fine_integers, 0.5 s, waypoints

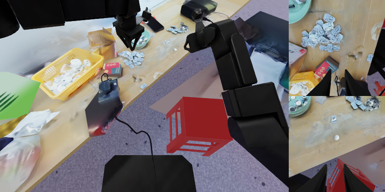R 690 -172 93, 56 24 -79, 39 -92 0, 29. L 654 82 122, -1 1 -100, -71 -70 0, 24. Base. Camera 219 24 479, 49 0 -87, 0 -100 0
69024,-17153,9313,-28000,-5651,-9579,2913,65371,8172,12225,-28917,12137,179,2352,0,0,0

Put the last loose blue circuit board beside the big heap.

done
